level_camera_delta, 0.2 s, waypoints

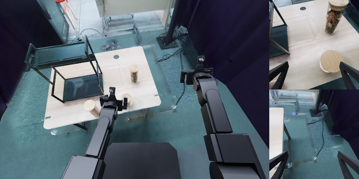R 296 522 385, 11 55 83, 99 -15 -3, 99. L -123 636 292, 5 60 80, 100 4 -9, 99. Base. Camera 790, -2 88 47, 100 2 0

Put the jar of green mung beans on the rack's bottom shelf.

L506509496500500499500 B500500500
